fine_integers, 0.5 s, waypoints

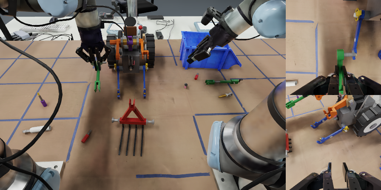R 431 -225 209, 23 54 -81, 92 -39 1, 27. L 436 146 174, -4 -1 -100, 5 -100 1, 10. Camera -127 -1 562, 71 -5 -70, -5 -100 1
43109,-22548,20933,-22544,-15034,-7281,2677,43644,14607,17374,31262,774,-563,1016

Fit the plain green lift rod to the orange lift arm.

43116,-22545,20923,-22541,-15035,-7280,2631,44681,11619,19528,31418,-179,115,0
